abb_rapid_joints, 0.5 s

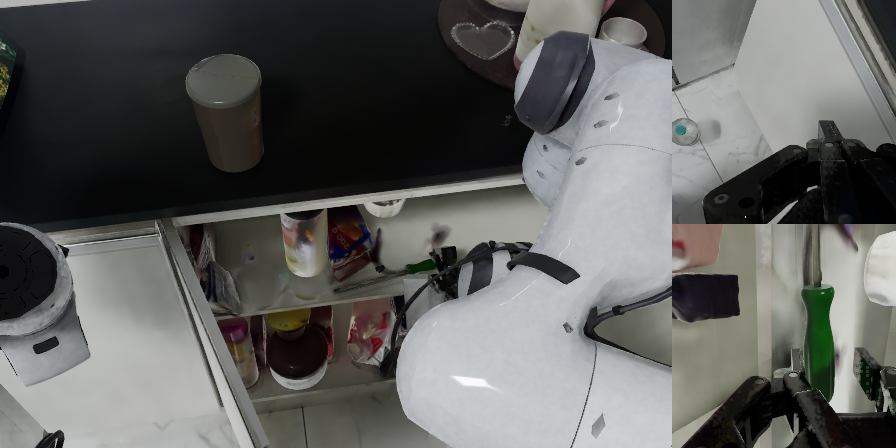R joints -42 74 10 -113 156 123 -106, 490 -393 29, 82 -8 -57, 57 -6 82, 42. L joints 10 -16 -3 -166 112 172 18, 378 216 410, 52 20 -83, 74 -59 32, 0. Camera -122 -2 1096, 57 -18 -80, -31 -95 -1
T_ROB_R: MoveAbsJ [-41.8,73.7,9.6,-113.4,155.5,123.5,-105.9], vmax, fine, tool0;
T_ROB_R: g_MoveTo 41.9;
T_ROB_L: MoveAbsJ [10.1,-15.6,-3.1,-166.3,112.1,172.3,18.2], vmax, fine, tool0;
T_ROB_L: g_MoveTo 0.1;

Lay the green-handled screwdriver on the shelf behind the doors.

T_ROB_R: MoveAbsJ [-42.0,72.3,9.5,-115.7,155.6,122.6,-106.0], vmax, fine, tool0;
T_ROB_R: g_MoveTo 42.6;
T_ROB_L: g_MoveTo 0.2;
